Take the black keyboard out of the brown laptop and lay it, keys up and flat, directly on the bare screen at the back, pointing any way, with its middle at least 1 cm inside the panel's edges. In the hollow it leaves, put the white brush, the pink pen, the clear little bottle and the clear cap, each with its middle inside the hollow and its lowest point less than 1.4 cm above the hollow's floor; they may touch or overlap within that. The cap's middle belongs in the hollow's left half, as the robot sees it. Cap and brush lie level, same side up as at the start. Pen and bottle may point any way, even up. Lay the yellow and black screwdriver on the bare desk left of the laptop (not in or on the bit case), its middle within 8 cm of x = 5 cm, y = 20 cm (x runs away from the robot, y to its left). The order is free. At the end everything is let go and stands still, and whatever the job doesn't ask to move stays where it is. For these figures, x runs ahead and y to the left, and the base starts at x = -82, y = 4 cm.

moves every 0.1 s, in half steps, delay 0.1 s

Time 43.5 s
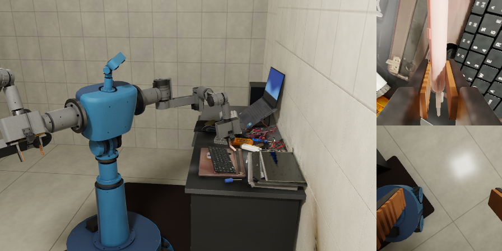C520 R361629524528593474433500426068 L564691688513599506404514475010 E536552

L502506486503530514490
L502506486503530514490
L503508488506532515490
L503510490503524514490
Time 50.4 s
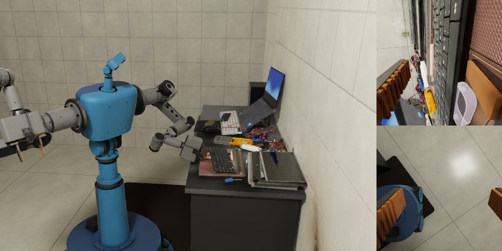C520 R361630524528593474433500426068 L534693664593537505463593498046 E536552

L512504501
L514502500
L514502500
L514500500
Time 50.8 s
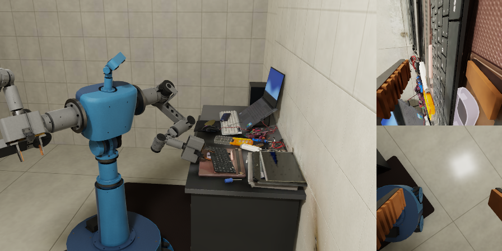C520 R361630524528593474433500426068 L537694664593537505463593498046 E536552

L514500502
L514500502
L514500500
L514500500
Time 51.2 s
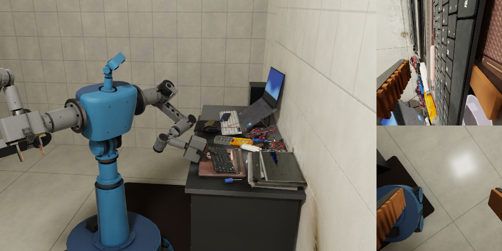C520 R361630524528593474433500426068 L539694665593537506463593498045 E536552

L508500501500500500491
L502500500500500500491
L500500500500500500488
L500498500500500500490
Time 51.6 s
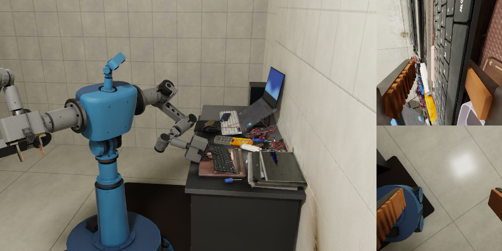C520 R361630524528593474433500426068 L541694665593537506463593498033 E536552

L500498500500500500488
L500498500500500500491
L500498500500500500488
L500498500500500500491
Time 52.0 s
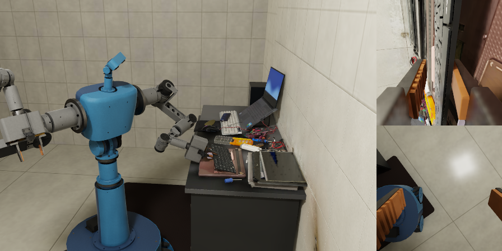C520 R361630524528593474433500426068 L541694665593537506463593498015 E536552

L500498500500500500489
L500500500500500502491
hold
hold
